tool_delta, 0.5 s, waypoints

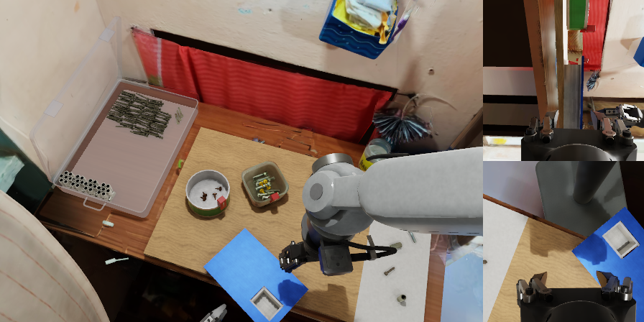R 134 791 217, 2 100 -3, -99 2 -10, 79. L -39 845 145, 71 0 70, -1 -100 0, 53. Camera 896, 0 86 51, 100 0 0

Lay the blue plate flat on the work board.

R513553507500497431501 L500500500500500500501
